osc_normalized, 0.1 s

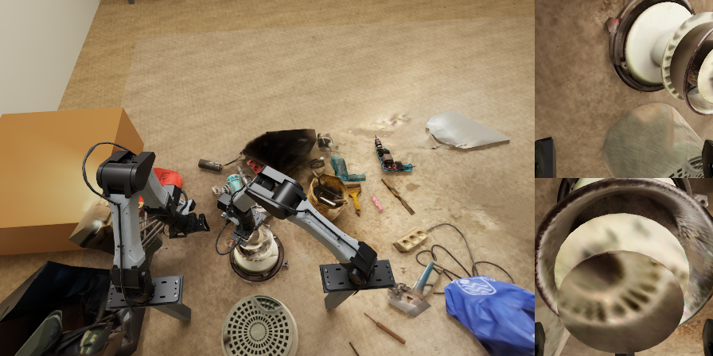R 236 5 285, -7 -9 -99, 79 -61 0, 97. L 246 213 328, -1 -37 -93, 1 -93 37, 98. Camera -198 -37 1412, 52 -3 -85, -7 -100 -1

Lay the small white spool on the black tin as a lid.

[-0.005, -0.143, 0.020, 0.057, 0.014, -0.135, -1.00, 0.000, 0.000, 0.000, 0.000, 0.000, 0.000, -1.00]
